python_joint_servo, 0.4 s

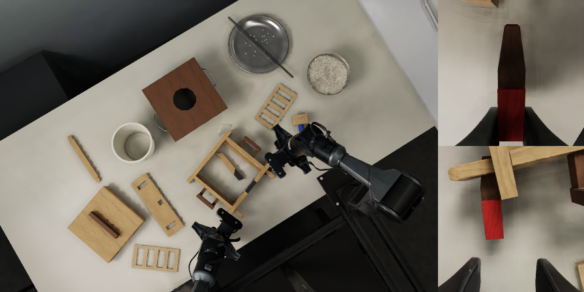R joints 22 89 -48 12 52 -82, 230 -176 83, 1 13 -99, 100 8 2, 38. L joints -46 83 -32 -5 42 18, 115 130 38, -1 -4 -100, -92 -39 2, 15. Camera 247 52 1331, 8 -5 -100, -52 -86 0
right.servo_j([0.378, 1.557, -0.831, 0.206, 0.906, -1.424])
right.gripper.move(0.038)
left.servo_j([-0.798, 1.441, -0.556, -0.083, 0.729, 0.313])
left.gripper.move(0.015)

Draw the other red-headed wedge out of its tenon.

right.servo_j([0.412, 1.584, -0.886, 0.215, 0.985, -1.622])
left.servo_j([-0.798, 1.441, -0.556, -0.083, 0.729, 0.316])
left.gripper.move(0.000)
